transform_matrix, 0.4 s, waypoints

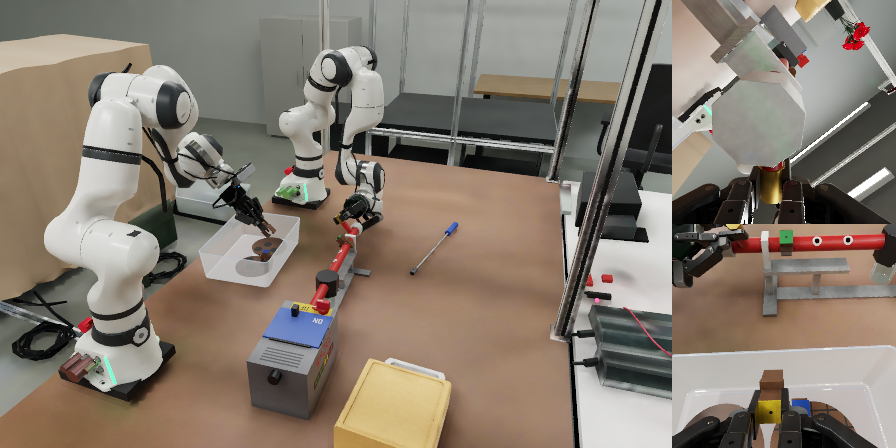R 46 47 140, 69 5 -72, 7 -100 0, 22. L 291 120 173, -5 -99 13, 76 5 64, 21. Camera 767 -1175 890, -31 83 -47, 94 35 0
right matrix: 0.716 0.071 0.694 0.046 0.050 -0.997 0.050 0.047 0.696 -0.001 -0.718 0.140; gripper: 0.022
left matrix: 0.643 0.764 -0.052 0.291 -0.134 0.046 -0.990 0.120 -0.754 0.644 0.132 0.173; gripper: 0.021

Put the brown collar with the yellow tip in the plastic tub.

right matrix: 0.716 0.065 0.695 0.040 0.047 -0.998 0.045 0.047 0.696 0.000 -0.718 0.137; gripper: 0.000
left matrix: 0.643 0.764 -0.054 0.291 -0.136 0.044 -0.990 0.120 -0.754 0.644 0.132 0.174; gripper: 0.000
